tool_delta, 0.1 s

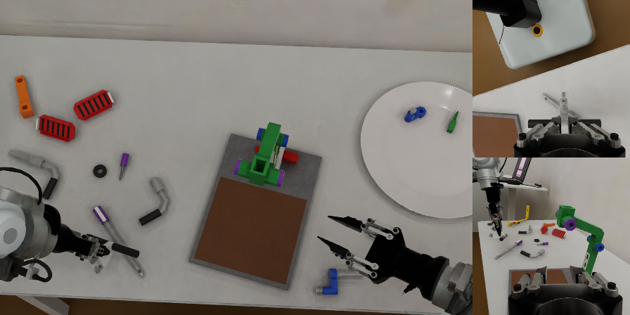R 153 902 284, -79 33 52, 49 -17 85, 39. L -243 1015 278, 36 93 9, -88 31 36, 12. Camera 1092, 0 91 42, 100 0 0

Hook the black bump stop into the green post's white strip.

R499493511503501494501 L493482506505501499488
